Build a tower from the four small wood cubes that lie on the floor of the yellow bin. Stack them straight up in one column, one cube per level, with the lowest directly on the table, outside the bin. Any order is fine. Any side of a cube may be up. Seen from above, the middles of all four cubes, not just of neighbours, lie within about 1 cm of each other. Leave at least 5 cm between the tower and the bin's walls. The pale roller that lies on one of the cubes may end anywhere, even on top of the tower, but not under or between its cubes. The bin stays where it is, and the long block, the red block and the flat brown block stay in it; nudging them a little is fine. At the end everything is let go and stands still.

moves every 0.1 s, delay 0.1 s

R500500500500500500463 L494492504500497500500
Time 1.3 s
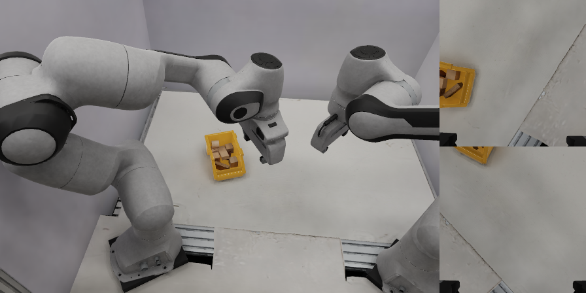C548 R576669403500600502575498566078e653586315 L521671397499600501543501410078e418585345

R500500500500500500465 L489484509500495500500
R500500500500500500481 L481473515500491500500
L474465519500488500500
R500500500500500500507 L470461521500487501500
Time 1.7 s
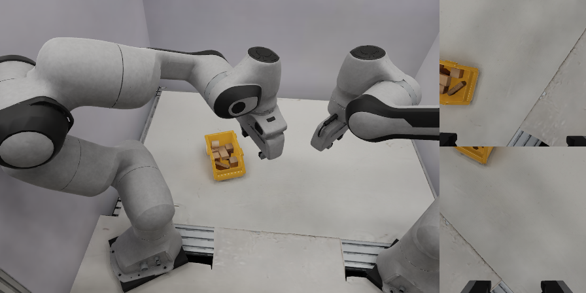C548 R576669403500600502575498566042e653586315 L518666400500600501548500412078e415587343

R495503503500498499500 L468460521500486501500
R489506506500496499500 L468461520500486501500
R484509509500494498500 L469462520500486501500
R484510509500494498500 L476472515501489502500
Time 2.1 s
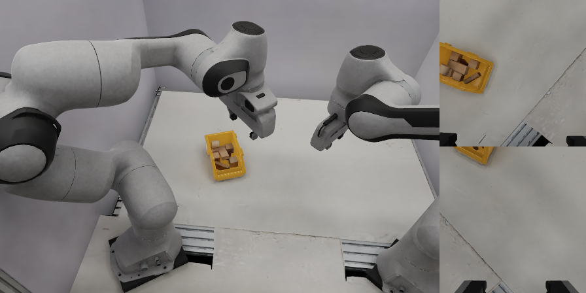C548 R575669403500600503574498567042e653586316 L511656406501600500557500418078e412590339

R475515513500490497500 L476472516501489502500
R500500500500500500500 L500500500500500500500
R500500500500500500500 L500500500500500500500
R504498498 L504506496
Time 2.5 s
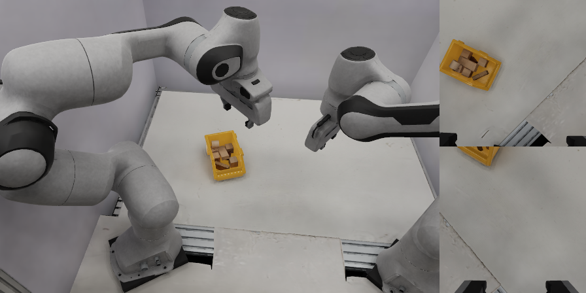C548 R572671405501600503571498570042e650584319 L508651409502600501562499422078e411591337

R504498498 L503506496
R504500498 L503506497
R504501498 L503506497
R504502498 L503506497
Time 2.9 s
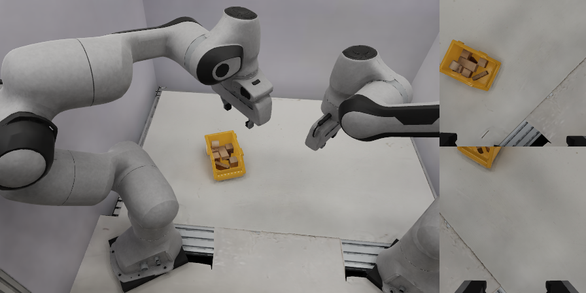C548 R572670405500600503572498570042e650584319 L509651408502600501562500421078e411591337

R504502498 L503506497
R504502498 L503506497
R504502498 L503504498
R503501498 L502502499
R502501498
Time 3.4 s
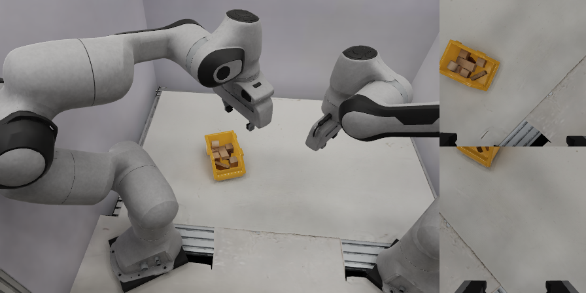C548 R572670404500600503572498569042e650584319 L509652407501600501561500420078e411591337

hold
hold
hold
hold
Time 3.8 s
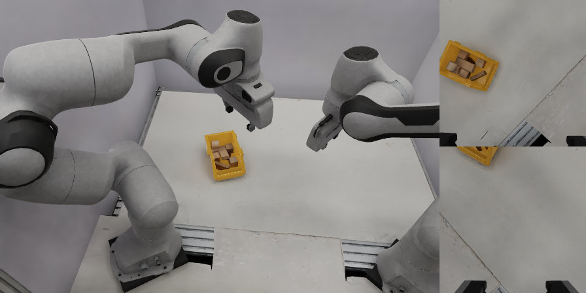C548 R573671404500600503572498569042e651584318 L510652407501600501560500420078e411590337

hold
L499494509500497500500
L499488518499495500500
L499479529499492500500
L500471538500489501500
L500467541500488502500
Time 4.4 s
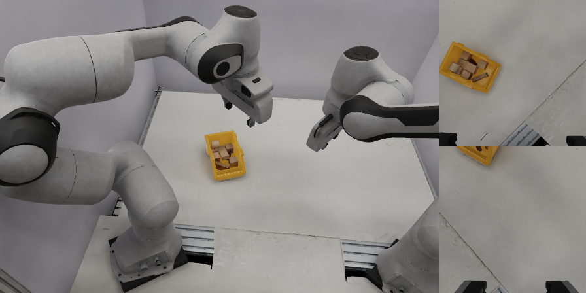C548 R573671404500600503572498569042e651584318 L509649413504600501564498423078e413589338

R494503503500498499500 L497466543499488503500
R489506506500496499500 L493466543499487504500
R484509509500494498500 L490465543499486505500
R484508510500494499500 L491473532499489505500
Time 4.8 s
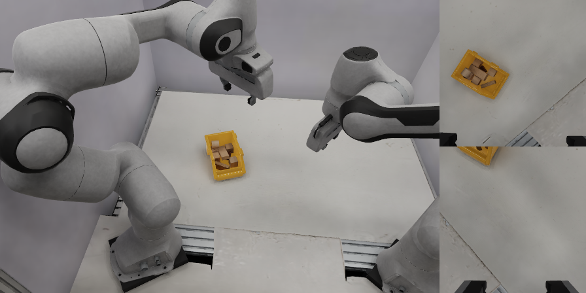C548 R573671404501600503572497570042e650584319 L509642423506600500571496429078e418586340

R474512517500490498500 L486474531499489505500
R465516523500487498500 L481474531499488505500
R458521527500484497500 L475471534500487505500
R463519524500487498500 L479475527500489505500
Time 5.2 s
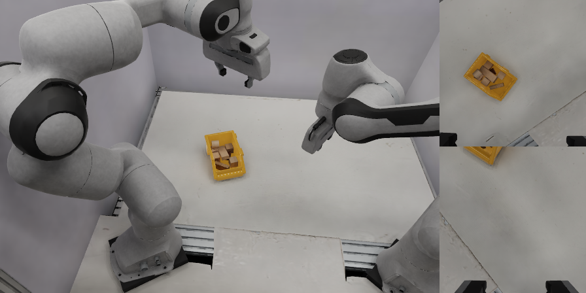C548 R568674407503600503566496575042e645582325 L505635433505600500578496437078e423584343

R460522526500486497500 L476475526500489505500
R457522527500484497500 L473476526499488505500
R453524529500482497500 L468474529499487505500
R460520525499485497500 L473478523499489505500
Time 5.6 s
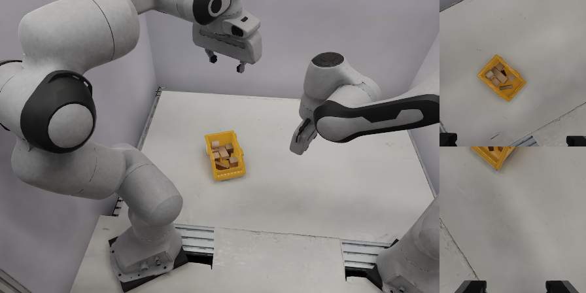C548 R561679411506600504558494581042e637579334 L500630440505600500582496443078e424583344

R458522526499485497500 L472477524499489505500
R457523528499484497500 L471476524499489505500
R452525530500482497500 L467474528499487505500
R460522525500485498500 L473478522499489505500
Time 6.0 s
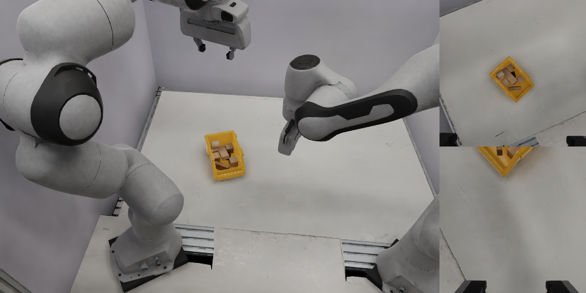C548 R551684417510599504545492589042e626579344 L491624448504600500588496452078e427582346

R458524525499485498500 L473478522499489505500
R456525526499484498500 L473478522499489505500
R452526529499482498500 L471476524499488505500
R459522525500486499500 L476480519499490505500
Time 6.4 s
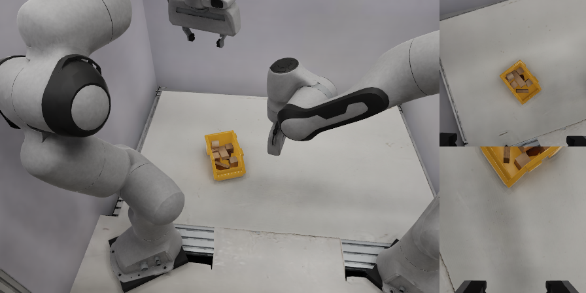C548 R542689422513599505533491594042e617581353 L484620455504600501591497460078e429581348

R457525525499485498500 L478482517498491505500
R456526526499484498500 L480483515498492505500
R452528528499482498500 L480482515498491504500
R460524524499486499500 L483484512499493504500
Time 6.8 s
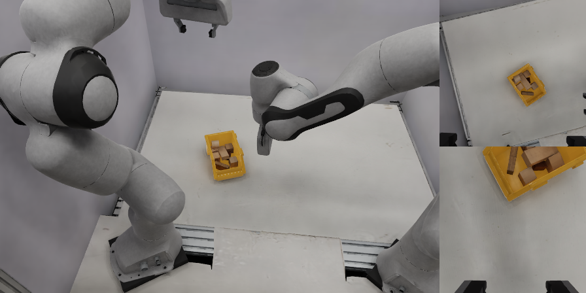C548 R534693427515599507522490597042e609584359 L480617459504600501593497465078e430581350

R458525525499486498500 L484485510499493504500
R457526526499484498500 L485486509499493504500
R456525526499484497500 L485487508498494504500
R453528527498483497500 L485487508498494504500
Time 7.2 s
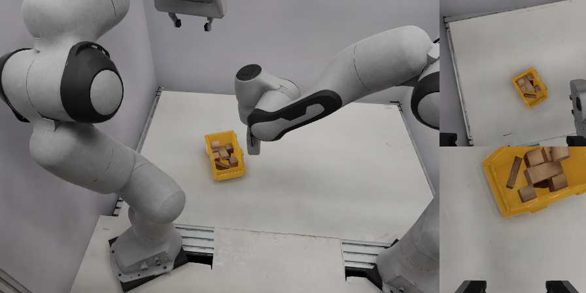C548 R525699433516598509510489599042e601589366 L477614462504600501595497469078e432580352

R453530527498483496500 L486487507498494504500
R461525523498486496500 L489489505499495504500
R464526521498486496500 L491490503499496504500
R468525519498487497500 L493492500498496504500
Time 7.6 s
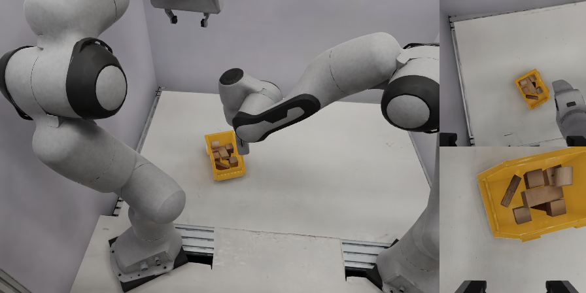C548 R515705439518598512496489599042e592596373 L474613465504600501596497471078e433580353

R472522516498489497500 L494492499498497504500
R477522514498490497500 L494493499498497504500
R481522511498491498500 L494493499499497504500
R484521509498491498500 L495494500499497503500
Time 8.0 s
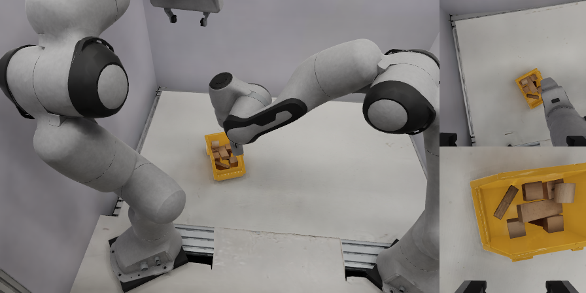C548 R510709442519597513488489599042e587602376 L474612465503600500596498472078e433580354

R487518508498493499500 L496495500500498502500
R488516507498494499500 L498498500
R489515506498494499500
R490515505498494499500
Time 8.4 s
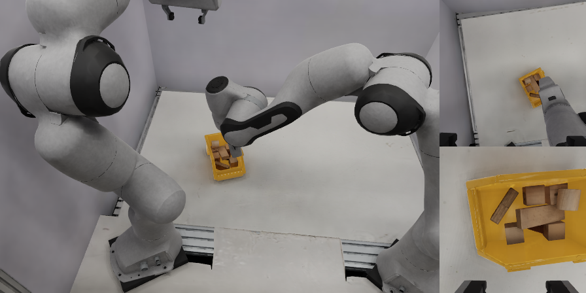C548 R508713443520597514483490598042e585605378 L472611465500600500597499474078e434579354

R491514504498494499500
R491514504498494500500
R491514504498494500500
R492512504498495500500
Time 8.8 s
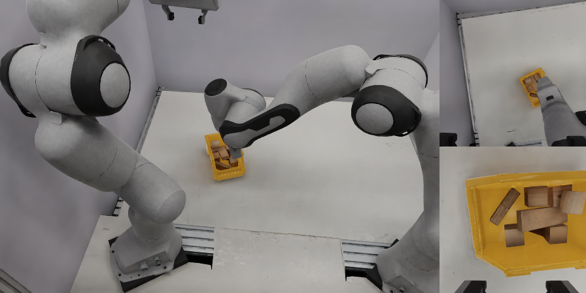C548 R508715444521597514480490598042e584606379 L473611465500600500597500474078e434579355

R491511504499496501500
R491509504499497501500
R491508504499497501500
R491508504499497501500
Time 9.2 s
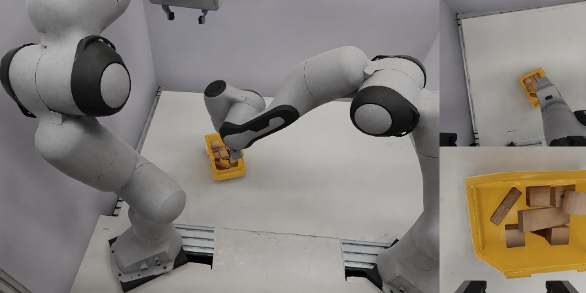C548 R508716444521597514479491597042e583607379 L473611465500600500597500474078e434579354

R492508504499497501500
R493508504499497501500
R494506503
R496504502
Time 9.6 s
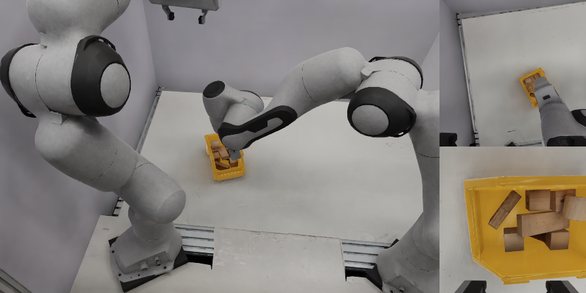C548 R507718444521597514477491597042e583608380 L473611465500600500597500474078e434579354

R498501502
hold
R501498501
R502498500
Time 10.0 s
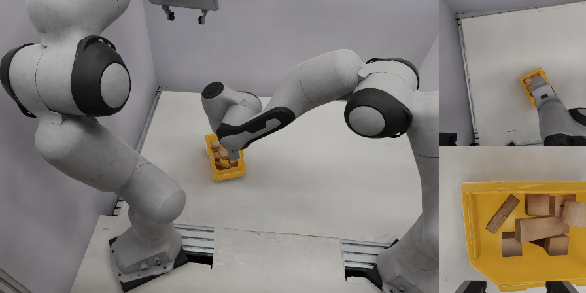C548 R505719445521597514476491597042e582609380 L473611465500600499597500474078e434579354

R502498499
R502498499
R502499498
R502499498
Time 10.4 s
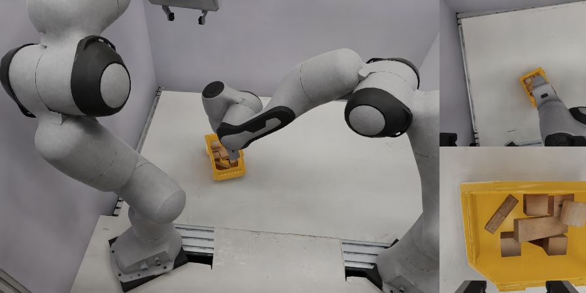C548 R505718445520597514476491597042e582609381 L473611465500600499597500474078e434579354

R502499498
R502499498
R502499499
R502499499
R502499499
R502499499
R502499499
R502499499
R501499499
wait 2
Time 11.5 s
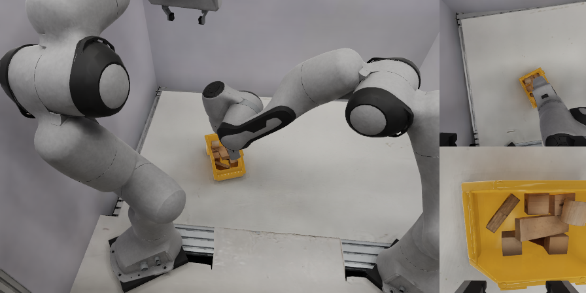C548 R506718445520597514476491597042e582609381 L473611465500600500597500474078e433579354

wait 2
R501508501
R503516501
R504525502
R505531504
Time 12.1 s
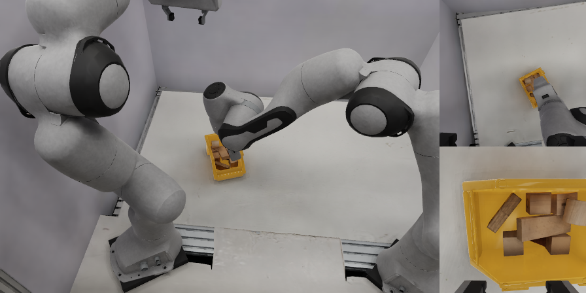C548 R507720444520597513476492597042e582609381 L473611465500600500597500474078e433579354

R503527505
R501526506
R500523506
R499518506501502500500
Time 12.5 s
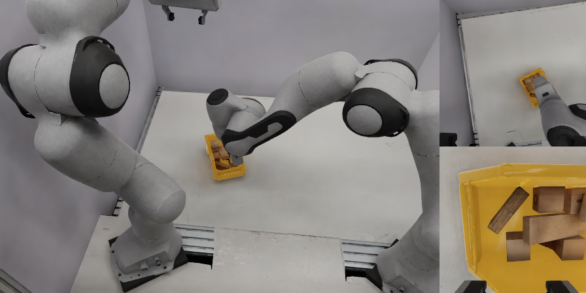C548 R508726444520597513476492597042e582611382 L473611465500600500597500474078e433579354

R499518506
R499517506
R499514506
R499514506
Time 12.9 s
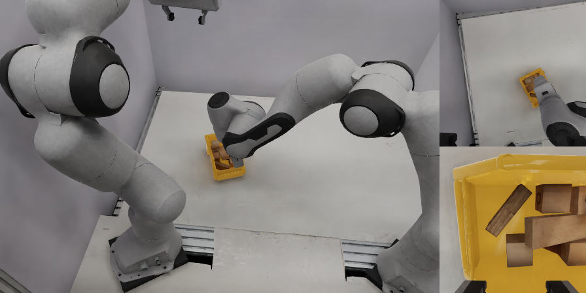C548 R509729444519597512476493597042e581612383 L473611465500600500597500474078e433579354

R499513506
R498512506
R498510506
R498509505
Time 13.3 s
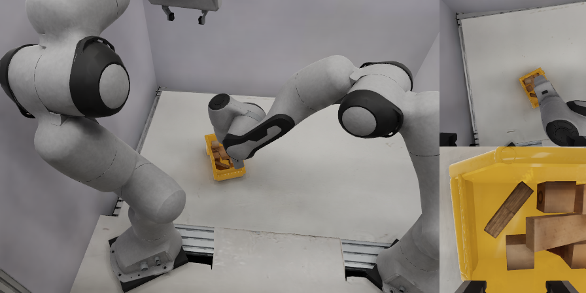C548 R509731444519597512476493597042e581613384 L473611465500600500597500474078e433579354

R497508505
R497508505502502499500
R497508505502502499500
R497509505
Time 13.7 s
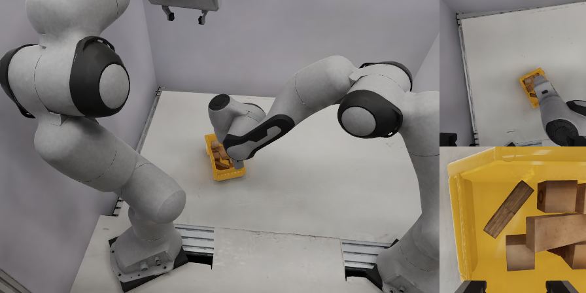C548 R510732444520597512476493597042e580614384 L473611465500600500597500474078e433579354

R496508505
R495508504
R495507503
R495504502
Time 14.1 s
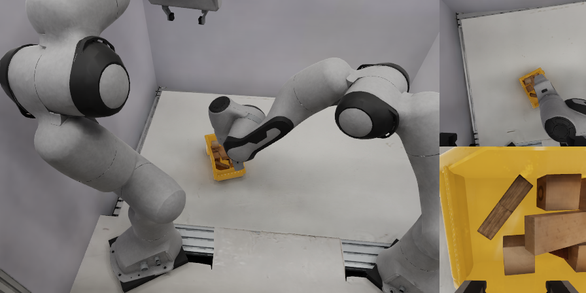C548 R510734445520597512477492597042e580615384 L473611465500600500597500474078e433579354

R495502502
R495500502
R495499502
R495499502
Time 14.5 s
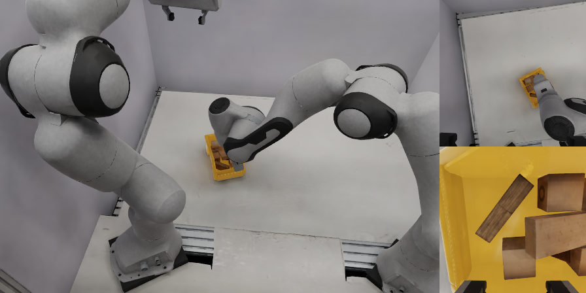C548 R510735445520597512477492597042e579616385 L473611465500600500597500474078e433579354

R496499502
R496500501
R498500500
hold
hold
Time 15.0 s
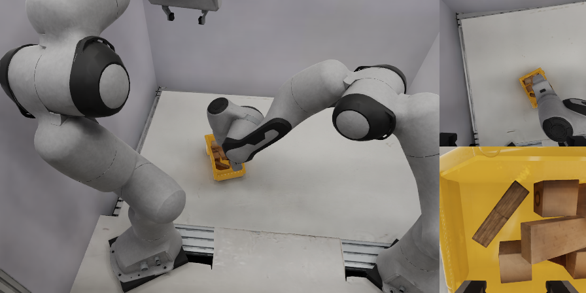C548 R508735445520597514477491597042e579616384 L473611465500600500597500474078e433579354

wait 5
R502501500
R504504501
R505506502
R507508502
R506507502
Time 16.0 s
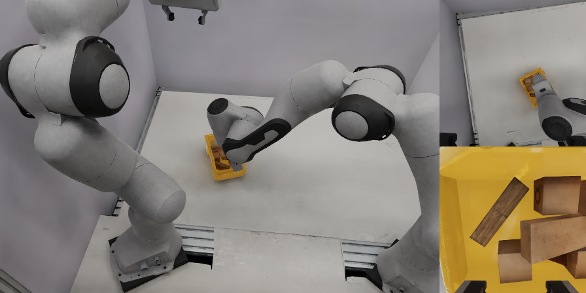C548 R509736446520597513477491597042e578616385 L473611465500600500597500474078e433579354

R506507501
R506507501
R505506501
R504507501
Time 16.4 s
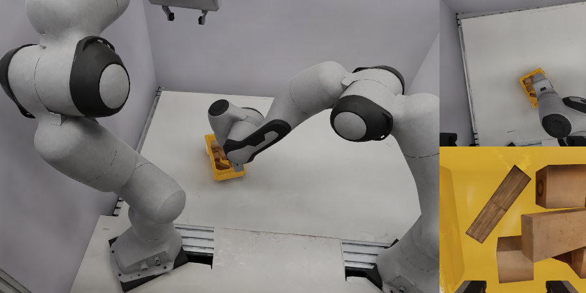C548 R511737446522597513478492597042e578617385 L473611465500600500597500474078e433579354

R503508500
R502509500
R502510500
R501511501
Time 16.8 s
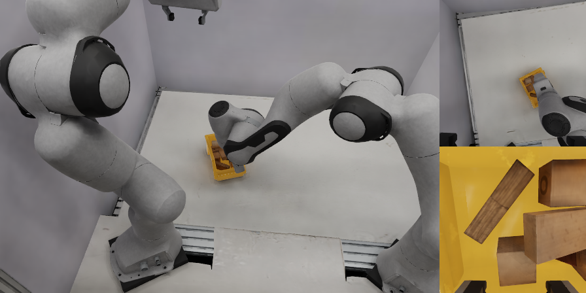C548 R511739446522597513477492597042e578618385 L473611465500600500597500474078e433579354

R501511501
R500511501
R500511501500499503500
R500511501500499503500
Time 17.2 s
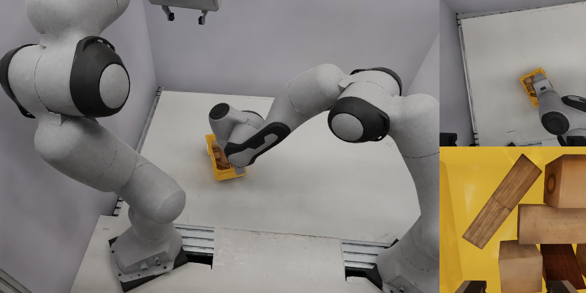C548 R512741446523597513477493597042e577619386 L473611465500600500597500474078e433579354

R500511502500499503500
R499509502501499503500
R499507502501499503500
R499506502
